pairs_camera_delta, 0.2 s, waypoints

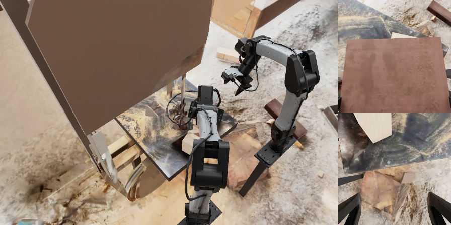R 295 -117 1187, -38 70 61, -52 -71 48, 79. L 162 5 1095, 20 2 98, 94 26 -20, 91. Camera 1015, 0 -59 -81

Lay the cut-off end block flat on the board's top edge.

R: position x=+0 y=+0 z=+0 grip=+1 | L: position x=+5 y=-6 z=-4 rotation rx=+1.1 ry=+0.1 rz=-0.1 grip=-41
